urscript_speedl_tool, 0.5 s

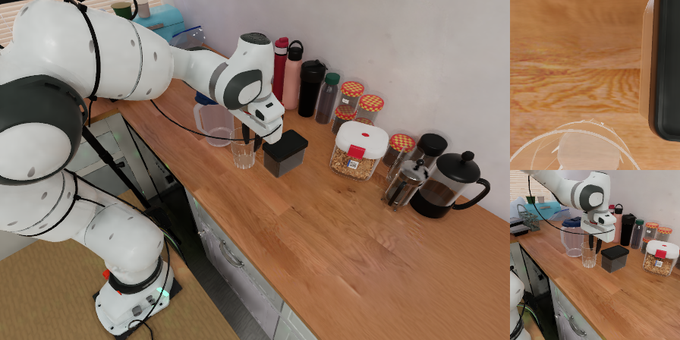R -11 571 619, -4 100 5, 67 7 -74, 37. Camera 865, 0 74 67, 100 0 0

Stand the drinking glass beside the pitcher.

speedl(in_tool([-0.012, 0.019, -0.126, -0.04, -0.01, 0.01]), a=5)
rq_move(104)
